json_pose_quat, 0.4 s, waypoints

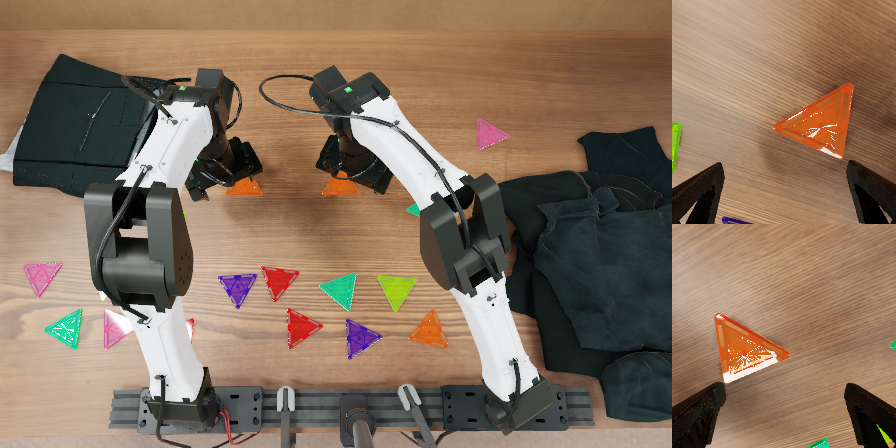R 397 -15 57, -5 -4 -100, -42 -91 6, 85. L 389 223 51, -7 0 -100, 45 -89 -3, 85. Camera 26 28 899, 32 0 -95, -1 -100 0
{"right": {"position": [0.397, -0.015, 0.057], "rotation": [0.024, 0.976, -0.215, -0.020], "gripper": 0.085}, "left": {"position": [0.389, 0.223, 0.051], "rotation": [0.009, -0.972, -0.233, 0.032], "gripper": 0.085}}

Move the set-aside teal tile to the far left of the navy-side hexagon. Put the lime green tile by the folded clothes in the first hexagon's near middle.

{"right": {"position": [0.361, -0.141, 0.052], "rotation": [0.004, 1.000, 0.012, -0.006]}, "left": {"position": [0.323, 0.342, 0.051], "rotation": [-0.002, -1.000, -0.015, 0.010]}}
